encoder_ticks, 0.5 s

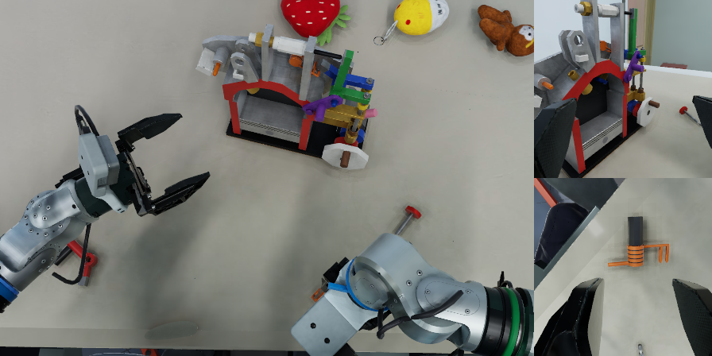R joints -63 -81 59 -56 4 33 82, 139 -140 69, -8 9 -99, 72 69 0, 50. L joints -23 72 -32 -13 -65 -19 -24, 306 53 179, 46 -88 11, -89 -46 1, 81. Camera 80 -42 663, 36 0 -93, 0 -100 0
1329,1126,2721,1405,2093,2424,2982,50,1789,2863,1685,1899,1305,1837,1775,81

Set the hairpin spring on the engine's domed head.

1379,1162,2803,1423,1987,2430,2930,34,1789,2863,1685,1899,1305,1837,1775,82
